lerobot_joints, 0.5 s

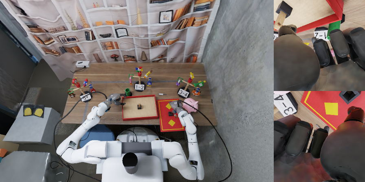R joints -89 -29 26 -136 -58 18 48, 399 -322 119, 11 -11 -99, -99 -3 -10, 57, tips -44 -131 235, -42 -200 236, -9 -140 134, 11 -142 126, 27 -153 114. L joints 65 60 13 -131 9 20 -17, 464 106 160, -3 -58 -81, 100 4 -7, 45, tips -44 142 229, -43 197 230, -13 148 138, 9 151 137, 24 157 120. Camera -110 -33 1416, 47 2 -88, 0 -100 -2
{"right_j1.pos": -88.9, "right_j2.pos": -29.1, "right_j3.pos": 26.1, "right_j4.pos": -135.6, "right_j5.pos": -58.4, "right_j6.pos": 17.6, "right_j7.pos": 48.3, "right_grip.pos": 60, "right_thumb_x.pos": -44.1, "right_thumb_y.pos": -131.4, "right_thumb_z.pos": 235.1, "right_index_x.pos": -41.8, "right_index_y.pos": -199.8, "right_index_z.pos": 235.6, "right_middle_x.pos": -8.7, "right_middle_y.pos": -140.2, "right_middle_z.pos": 134.4, "right_ring_x.pos": 11.1, "right_ring_y.pos": -142.2, "right_ring_z.pos": 126.1, "right_little_x.pos": 27.2, "right_little_y.pos": -152.6, "right_little_z.pos": 113.7, "left_j1.pos": 65.0, "left_j2.pos": 60.4, "left_j3.pos": 13.2, "left_j4.pos": -130.5, "left_j5.pos": 9.5, "left_j6.pos": 19.8, "left_j7.pos": -17.5, "left_grip.pos": 48, "left_thumb_x.pos": -43.8, "left_thumb_y.pos": 142.2, "left_thumb_z.pos": 229.2, "left_index_x.pos": -43.0, "left_index_y.pos": 196.8, "left_index_z.pos": 229.7, "left_middle_x.pos": -13.1, "left_middle_y.pos": 148.5, "left_middle_z.pos": 138.4, "left_ring_x.pos": 9.0, "left_ring_y.pos": 150.5, "left_ring_z.pos": 137.2, "left_little_x.pos": 24.0, "left_little_y.pos": 157.3, "left_little_z.pos": 119.5}

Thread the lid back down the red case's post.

{"right_j1.pos": -89.1, "right_j2.pos": -30.2, "right_j3.pos": 16.5, "right_j4.pos": -136.8, "right_j5.pos": -71.2, "right_j6.pos": 11.8, "right_j7.pos": 52.5, "right_grip.pos": 62, "right_thumb_x.pos": -44.0, "right_thumb_y.pos": -131.7, "right_thumb_z.pos": 235.1, "right_index_x.pos": -41.7, "right_index_y.pos": -199.5, "right_index_z.pos": 235.6, "right_middle_x.pos": -8.7, "right_middle_y.pos": -140.2, "right_middle_z.pos": 134.4, "right_ring_x.pos": 11.1, "right_ring_y.pos": -142.1, "right_ring_z.pos": 126.1, "right_little_x.pos": 27.2, "right_little_y.pos": -152.6, "right_little_z.pos": 113.7, "left_j1.pos": 86.3, "left_j2.pos": 61.3, "left_j3.pos": -19.2, "left_j4.pos": -112.9, "left_j5.pos": -2.1, "left_j6.pos": -17.5, "left_j7.pos": -13.9, "left_grip.pos": 41, "left_thumb_x.pos": -42.9, "left_thumb_y.pos": 144.0, "left_thumb_z.pos": 228.8, "left_index_x.pos": -42.2, "left_index_y.pos": 194.7, "left_index_z.pos": 229.5, "left_middle_x.pos": -13.1, "left_middle_y.pos": 148.5, "left_middle_z.pos": 138.4, "left_ring_x.pos": 9.0, "left_ring_y.pos": 150.5, "left_ring_z.pos": 137.2, "left_little_x.pos": 24.0, "left_little_y.pos": 157.3, "left_little_z.pos": 119.5}
